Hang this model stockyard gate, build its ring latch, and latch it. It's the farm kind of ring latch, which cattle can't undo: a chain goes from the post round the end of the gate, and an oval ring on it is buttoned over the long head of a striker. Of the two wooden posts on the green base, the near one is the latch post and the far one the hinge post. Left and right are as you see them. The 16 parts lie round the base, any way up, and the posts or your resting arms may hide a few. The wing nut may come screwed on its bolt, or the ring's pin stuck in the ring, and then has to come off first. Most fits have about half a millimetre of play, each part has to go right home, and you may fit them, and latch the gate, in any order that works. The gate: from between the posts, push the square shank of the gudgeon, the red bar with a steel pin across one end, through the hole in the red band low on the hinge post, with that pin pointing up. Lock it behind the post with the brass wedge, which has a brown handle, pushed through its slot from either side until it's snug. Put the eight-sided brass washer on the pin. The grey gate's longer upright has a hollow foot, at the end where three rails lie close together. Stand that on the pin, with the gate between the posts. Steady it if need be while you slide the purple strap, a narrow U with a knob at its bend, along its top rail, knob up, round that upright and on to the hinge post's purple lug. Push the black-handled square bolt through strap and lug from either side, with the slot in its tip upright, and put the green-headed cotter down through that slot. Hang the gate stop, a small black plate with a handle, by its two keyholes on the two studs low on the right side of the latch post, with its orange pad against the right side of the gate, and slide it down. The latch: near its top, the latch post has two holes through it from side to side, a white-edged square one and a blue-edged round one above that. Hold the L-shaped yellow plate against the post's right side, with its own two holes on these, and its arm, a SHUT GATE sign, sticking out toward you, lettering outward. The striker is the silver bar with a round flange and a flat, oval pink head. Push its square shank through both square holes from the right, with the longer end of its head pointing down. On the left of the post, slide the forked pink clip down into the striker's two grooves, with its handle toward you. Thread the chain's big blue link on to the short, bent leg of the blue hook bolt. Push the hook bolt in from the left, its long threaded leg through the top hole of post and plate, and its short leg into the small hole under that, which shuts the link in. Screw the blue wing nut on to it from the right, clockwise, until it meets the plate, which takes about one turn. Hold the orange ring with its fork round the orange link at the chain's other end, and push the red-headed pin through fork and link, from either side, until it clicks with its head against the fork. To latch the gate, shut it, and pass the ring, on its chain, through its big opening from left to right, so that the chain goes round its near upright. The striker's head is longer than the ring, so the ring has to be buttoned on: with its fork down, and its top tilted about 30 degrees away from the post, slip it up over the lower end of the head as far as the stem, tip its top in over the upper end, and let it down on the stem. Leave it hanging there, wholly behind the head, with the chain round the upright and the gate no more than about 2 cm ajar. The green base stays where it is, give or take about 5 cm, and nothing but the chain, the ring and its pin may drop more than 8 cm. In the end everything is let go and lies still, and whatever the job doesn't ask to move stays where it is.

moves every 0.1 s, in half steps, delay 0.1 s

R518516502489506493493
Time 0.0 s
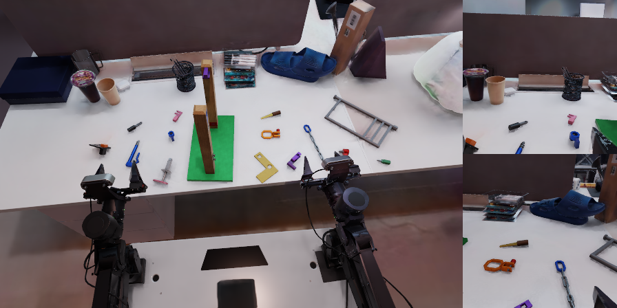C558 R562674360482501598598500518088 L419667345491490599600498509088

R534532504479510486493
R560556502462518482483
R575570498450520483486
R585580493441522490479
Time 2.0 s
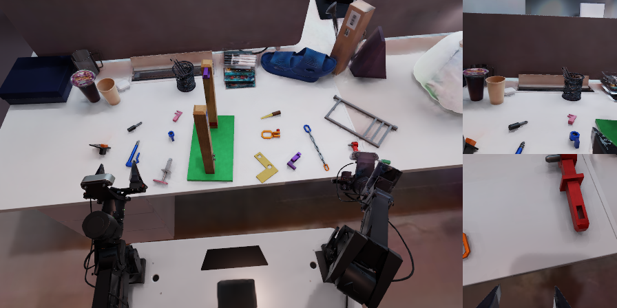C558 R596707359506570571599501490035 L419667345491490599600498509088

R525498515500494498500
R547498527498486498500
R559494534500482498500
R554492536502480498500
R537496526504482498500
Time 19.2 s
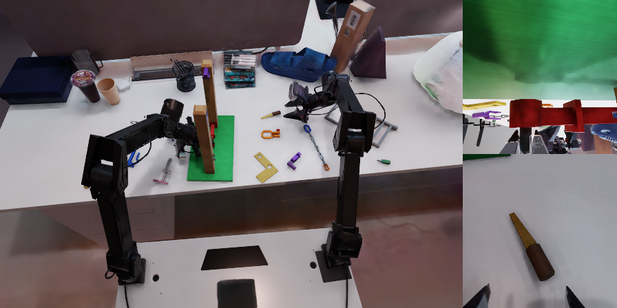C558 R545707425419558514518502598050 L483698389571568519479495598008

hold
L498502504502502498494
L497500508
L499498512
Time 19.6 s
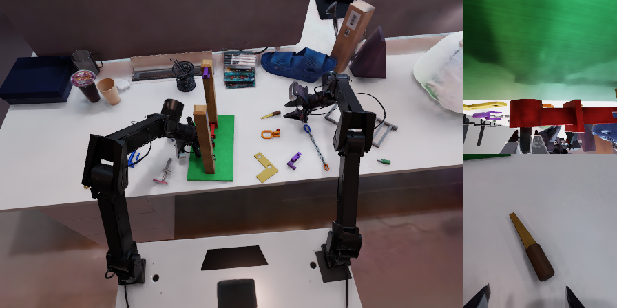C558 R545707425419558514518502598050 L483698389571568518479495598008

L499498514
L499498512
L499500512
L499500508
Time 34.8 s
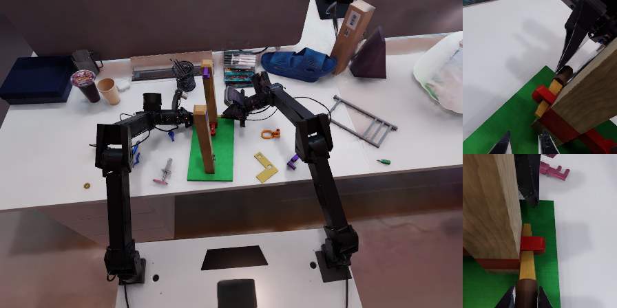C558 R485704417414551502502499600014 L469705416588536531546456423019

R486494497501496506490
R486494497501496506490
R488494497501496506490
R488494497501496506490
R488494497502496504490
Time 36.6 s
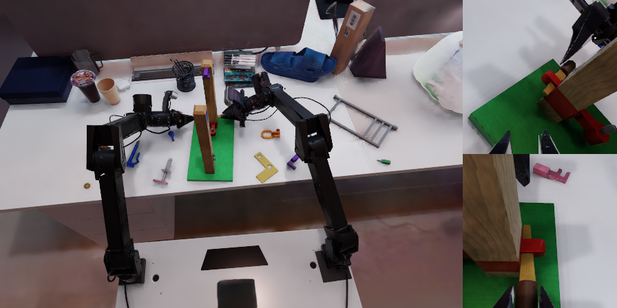C558 R483703417412548501500498600020 L458702413585539536553444436019

R518508502495504493500 L372484454447450490500
R540506506495506491500 L375490444443448486505
R552504504495506491500 L380492439441446484500
R564496505495508491500 L387498432440444479500
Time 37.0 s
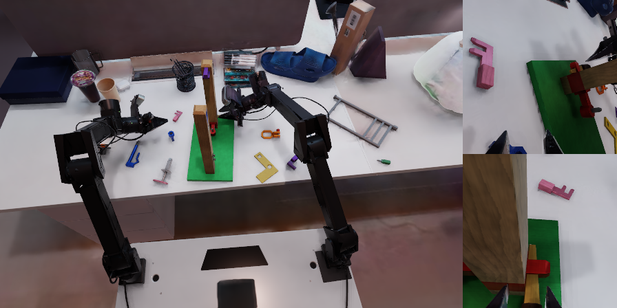C558 R482701416411546500498497600024 L434697404575546547562425476024

R570488503495508491500 L391500426442442478500
R576496502489516487500 L400504423442442476500
R582504503484524482500 L406506422444440476500
R612510504478542476500 L416510421445440472506
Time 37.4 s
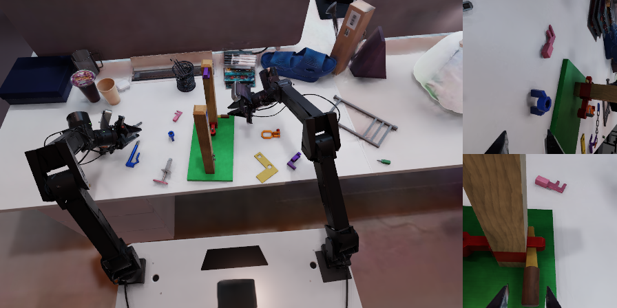C558 R491697417411546502502498600024 L415695391563555555550417525025

R642514505473558471500 L420514419447440470506
R662516505471568469500 L426516420447438470506
R667522502471570471500 L430516420449438468500
R666530490471572473500 L436516423451438467500
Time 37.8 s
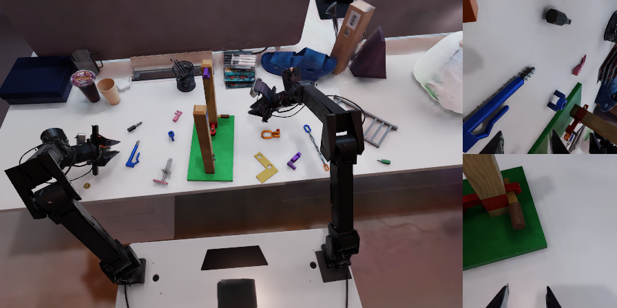C558 R513696417422558521533510594024 L400696378551562559518425563032

R666534486471574475500 L440518421451436467500
R667534484471576475500 L446518424453436465500
R667536480472578477500 L446518426453434465500
R668536476474580479500 L448518426455434465506
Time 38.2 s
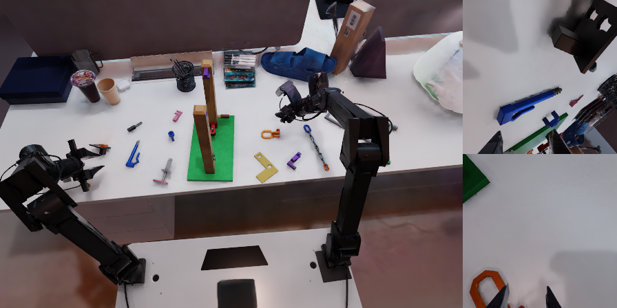C558 R540698416442571541570517570024 L387697366541569560475445580033

R670536474474582481500 L452518426456434463506
R670534474476582481500 L453520429458434463506
R670532470478584482500 L455520433460434463500
R670528470480584484500 L462516446467444470500
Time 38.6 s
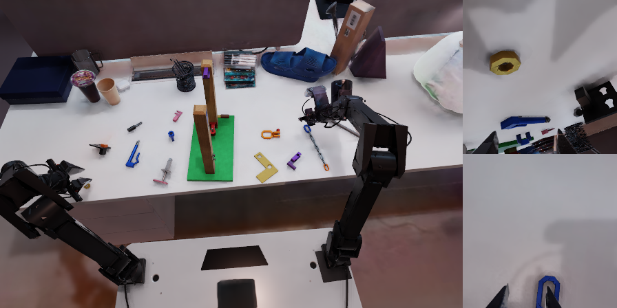C558 R568702415470579553594516529024 L376700355532575557435474571040

R672524468482584484500 L471516455473454475500
R673522466484584484505 L482512466478468482500
R671520466486582484505 L489510473483476486500
R656516466487576487500 L496508483489486491500
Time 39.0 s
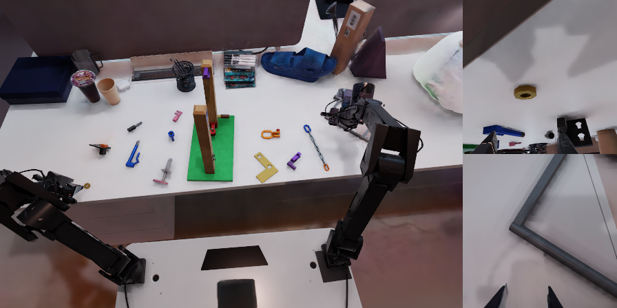C558 R596704413501583555597512481027 L369702349527579555416491554041

R643516465487570487500 L501508488493492493500
R614516466487556489500 L503506490492496495500
R594516464487546491500 L503506492492498495500
R572518463487534493500 L503508492492498495500
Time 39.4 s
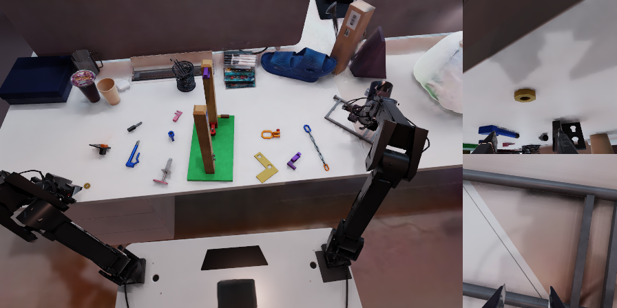C558 R618704413523583551585508448028 L368702348526579555414494551041

R560518464487526493500 L503506492494498497500
R544516466487518493500 L503504494
R532516467487514493500 L502502496
R526516467487512493500 L502502496
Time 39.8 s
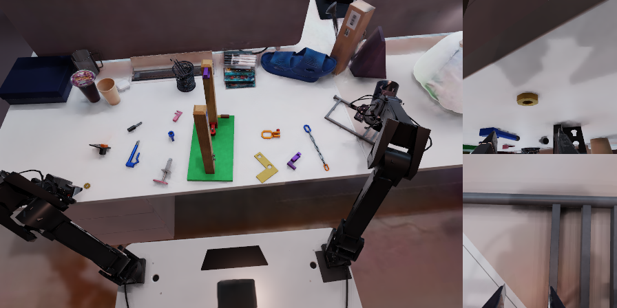C558 R624704413528583548580508440028 L368703348527580553414496550041

R526516467487510493500
R525516469487510493500
R525516469487510493500
R519514474488508495500
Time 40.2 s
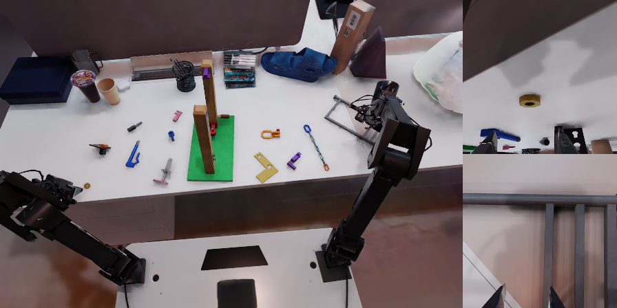C558 R625704411530583546578506438028 L368703348527581553414497550041

R510510483492504497500
R505506490
R505502494
R502502496
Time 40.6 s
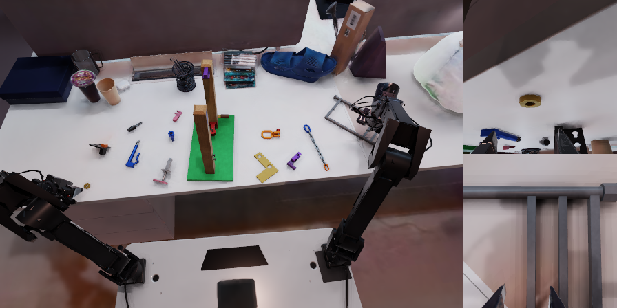C558 R627706409533585542577502436028 L368703347527581553413497550041

hold
hold
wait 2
L507518513500502500500
L514536524500504498500
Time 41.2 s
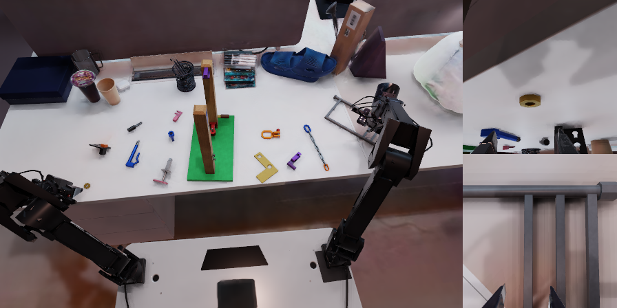C558 R627706408533585542577502436028 L369703348527581553413496550041

L513542528
L510536523
L506526521
L504522517
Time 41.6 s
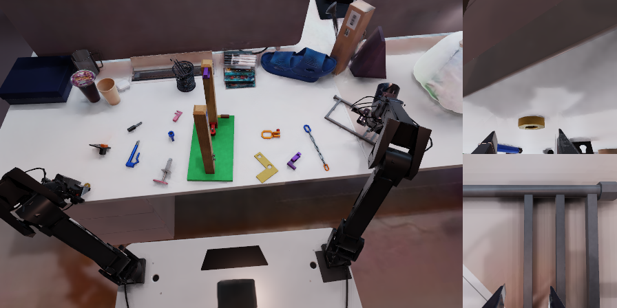C558 R627706408533585542577502436028 L371710351529581552414497552041

L503516510500502500494
L501510506500502500494
L502508502500500500462
L502508500498500498465
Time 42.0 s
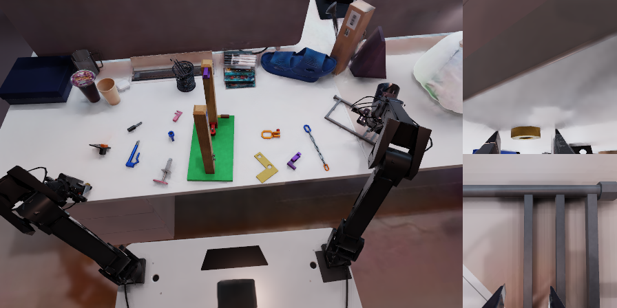C558 R627706408533585542577502436028 L371711353528580553415496552028

L502508500498500498480
L502508498496500498482
L502508498498500498482
L502508498496500500482
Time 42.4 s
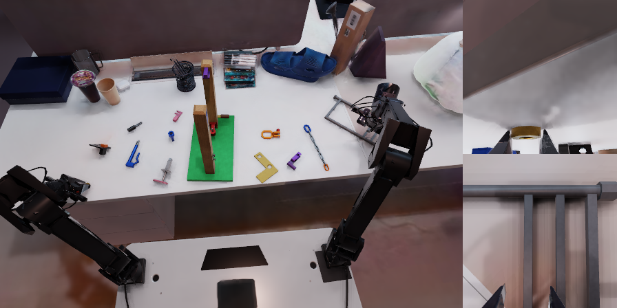C558 R627706408533585542577502436028 L371711354529580553415496552019

L499492494
L497478490
L495468487
L495458491
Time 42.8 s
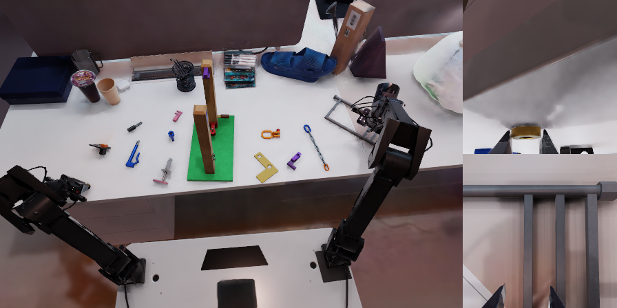C558 R627706408533585542577502436028 L372711352529581550414499552019

L494460497506502501490
L496466500
L498476502
L500482504506500501490
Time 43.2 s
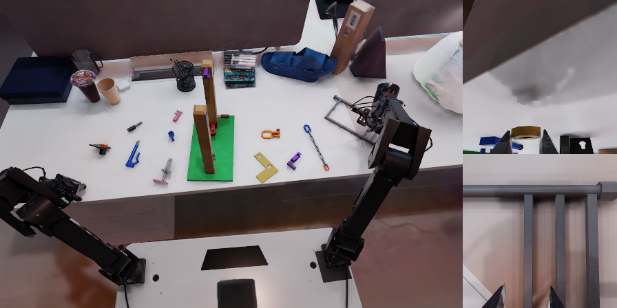C558 R627706408533585542577502436028 L371706350530582550415499552019

L497484506506500501490
L497486506506500501490
L497486506506500501490
L497486506506500501490
L499488506
L500492504
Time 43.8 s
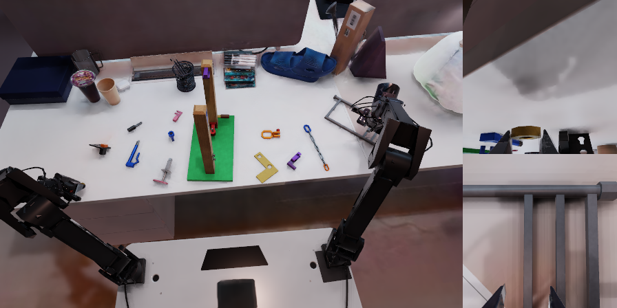C558 R627706408533585542577502436028 L371705351529581551415498552019

L500496502
hold
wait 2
L524492517500506502490
L549484533498512502490
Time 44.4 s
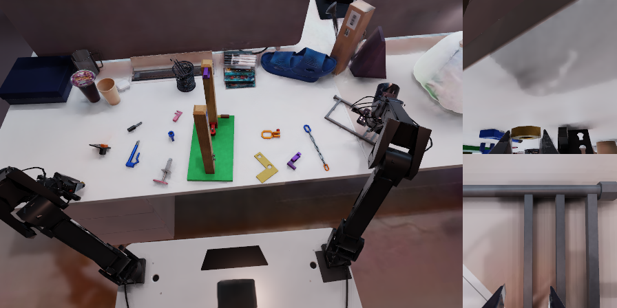C558 R627706408533585542577502436028 L371704351529580552415497552019

L584478557496518502490
L603478567494520501490
L613476574494522503490
L611478574494520503490
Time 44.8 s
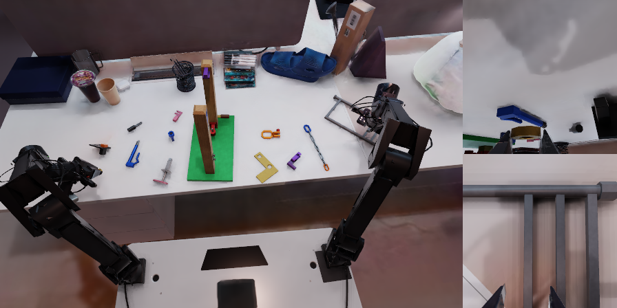C558 R627706408533585542577502436028 L389699363536581546423497564019

L607478576496518504490
L608480578498518504490
L611484576500516504490
L613490574500514504490
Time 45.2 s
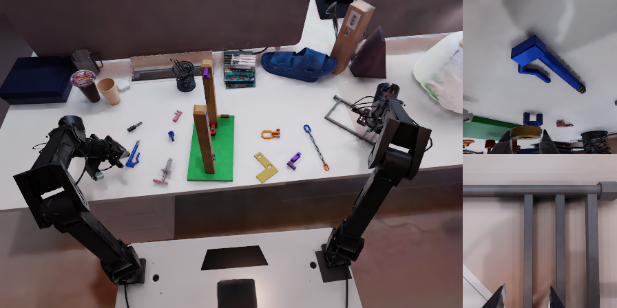C558 R627706408533585542577502436028 L412694377541582539435496576019

L613492572500512502490
L615492571502512502490
L620496565502512502490
L624498562502512500490
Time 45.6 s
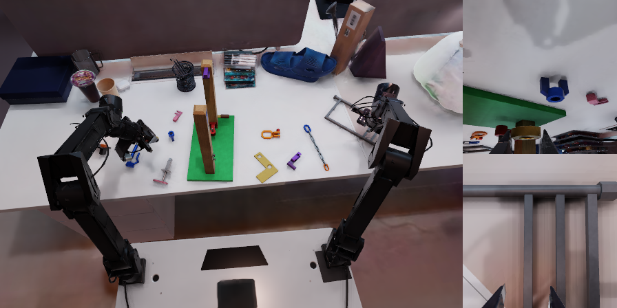C558 R627706408533585542577502436028 L436691390545582535445495583019

L627502556502510500490
L627504550502508500490
L622508541502508498490
L617510535502506498490
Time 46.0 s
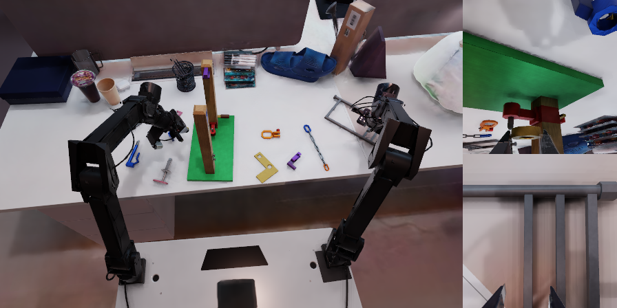C558 R627706408533585542577502436028 L462691399549581531453495588019

L592510526502504498490
L572508520
L543510515502500500490
L523514514
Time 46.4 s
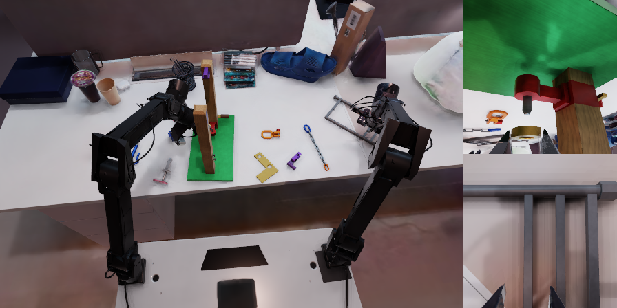C558 R627706408533585542577502436028 L480692402552580528457496590019

L509510511
L503506508
L501502508
L501502508
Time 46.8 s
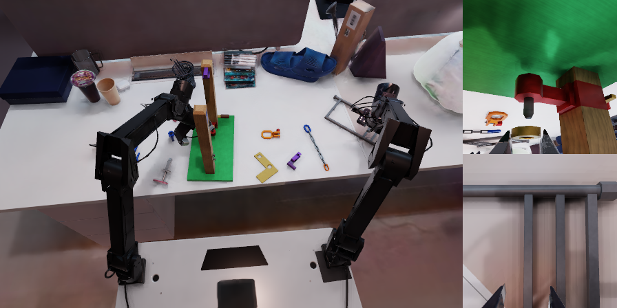C558 R627706408533585542577502436028 L481693403552581528457496590019

L501502506
L501502506
L501502506
L500502504
hold
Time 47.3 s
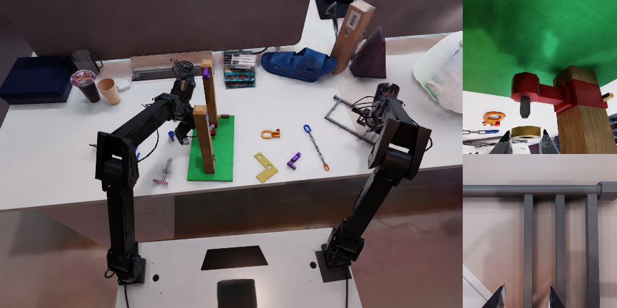C558 R627706408533585542577502436028 L482694403552581529457495590019

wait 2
L502504498
L502508498
L502512496
L500514496
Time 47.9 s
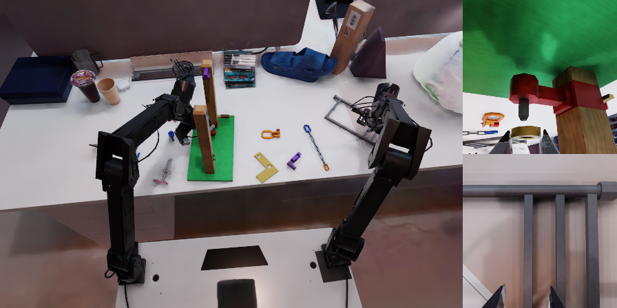C558 R627706408533585542577502436028 L482694404551580530457494590019

L500514498
L500516498
L500518498
L500518498
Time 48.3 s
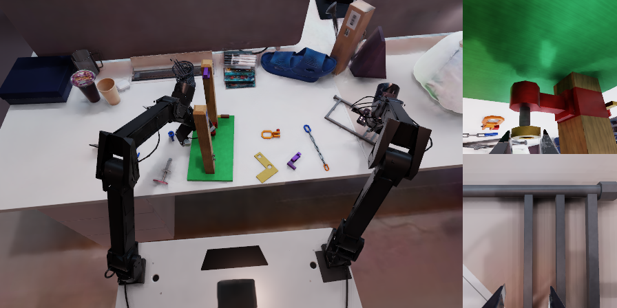C558 R627706408533585542577502436028 L482696403552580530457495590019

L500514500
L500508500
hold
hold
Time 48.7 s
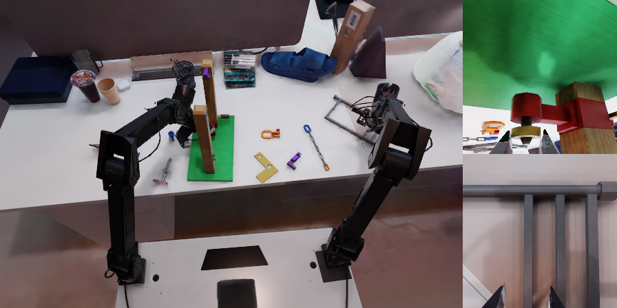C558 R627706408533585542577502436028 L482698403551581529457495590019

R507518513
R516536524
R518542524
R516534522
R514522520
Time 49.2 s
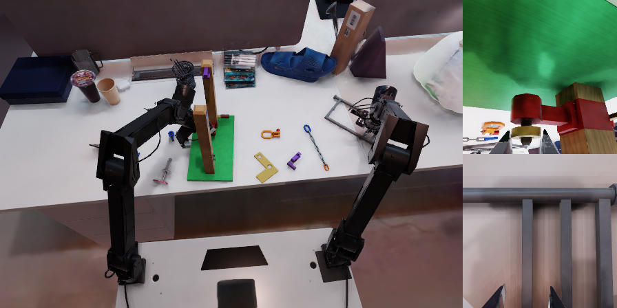C558 R629712411533585541577501436028 L482698403551581529457495590019

R510520515
R507512509502498500493
R503506506502498500493
R502502504502500500474
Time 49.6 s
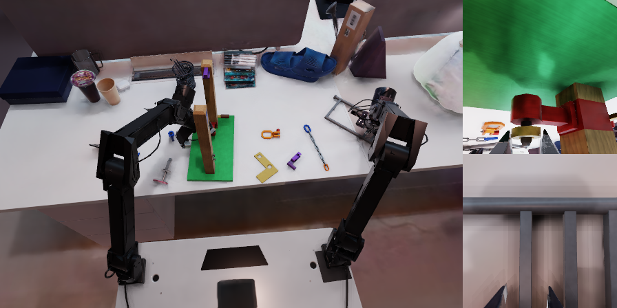C558 R631715413533585542577501436025 L482698403551581530457495590019

R500504502500500502477
R500504500500500502490
R500504500500500502493
R498504500500500502493
